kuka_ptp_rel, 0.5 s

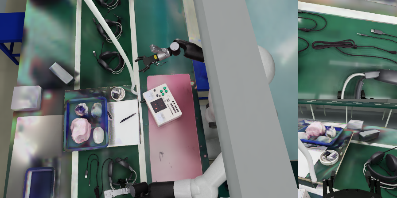R joints -17 16 24 -111 13 21 33, 464 -330 187, 93 27 -25, 28 -96 1, 69. L joints -59 40 71 -42 -89 40 6, 613 400 32, 51 -4 -86, 12 -98 12, 45. Camera 435 356 1499, -2 -33 -94, -100 5 0

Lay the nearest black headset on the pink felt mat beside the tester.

L: PTP_REL {A1 2.02, A2 9.65, A3 -4.60, A4 -18.84, A5 -8.51, A6 3.34, A7 12.81}
L: GRIP(0.0)
